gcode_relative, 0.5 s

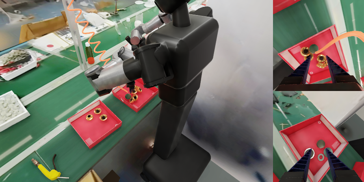R 278 -289 79, -55 -44 -71, -77 60 22, 51. L 260 71 69, 4 4 -100, 91 -41 2, 57. Camera -317 657 942, 44 -51 -73, -74 -67 2

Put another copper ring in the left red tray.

T1 G91 G1 X0.0 Y0.0 Z0.0 A0.0 B0.0 C0.0 S51.1
T2 G91 G1 X-5.9 Y-38.3 Z-22.0 A-1.8 B2.1 C2.7 S58.3
